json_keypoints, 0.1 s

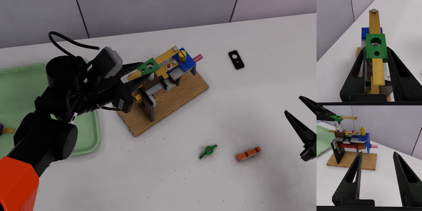R 278 -244 254, 82 57 0, 57 -82 0, 40. L 417 35 209, 44 -86 -25, -89 -46 -1, 26. Camera 71 47 912, 36 -5 -93, -14 -99 0
{"right": {"points": [179.7, -312.1, 254.4, 261.2, -219.0, 254.2, 295.4, -268.4, 254.1]}, "left": {"points": [363.2, 138.0, 239.1, 396.2, 24.5, 208.4, 436.8, 45.4, 208.8]}}

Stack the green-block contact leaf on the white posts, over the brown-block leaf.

{"right": {"points": [179.6, -312.1, 254.5, 261.1, -218.9, 254.3, 295.5, -268.6, 254.2]}, "left": {"points": [362.4, 137.7, 229.4, 406.7, 30.1, 198.5, 424.5, 39.3, 198.6]}}
